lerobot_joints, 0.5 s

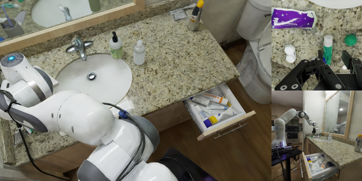R joints -16 42 17 -78 -1 120 -95, 737 1 84, 3 19 -98, -100 -1 -3, 45. Camera 195 -18 979, 26 -33 -91, -78 -62 0
{"j1.pos": -15.9, "j2.pos": 42.2, "j3.pos": 17.4, "j4.pos": -78.2, "j5.pos": -0.7, "j6.pos": 120.0, "j7.pos": -94.8, "grip.pos": 51}

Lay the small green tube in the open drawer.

{"j1.pos": -15.5, "j2.pos": 43.2, "j3.pos": 17.8, "j4.pos": -77.3, "j5.pos": -1.1, "j6.pos": 119.0, "j7.pos": -95.5, "grip.pos": 51}
